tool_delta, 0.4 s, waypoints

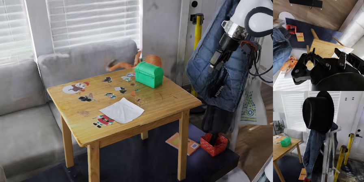R 329 505 1052, -33 94 4, -62 -19 -76, 82. Camera 691, 0 50 87, 100 0 0

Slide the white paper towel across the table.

R416597566506503491492
